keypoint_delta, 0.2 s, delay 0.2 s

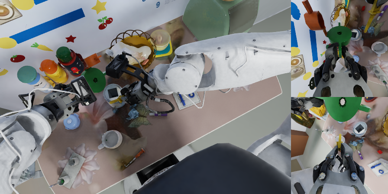R -69 559 144, -69 72 -9, 37 45 81, 8. L -207 526 163, 27 68 68, 42 56 -72, 9. Camera 914, 0 97 26, 100 0 0

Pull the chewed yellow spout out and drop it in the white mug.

R500541477523518490514508478 L500500500496495506503505494
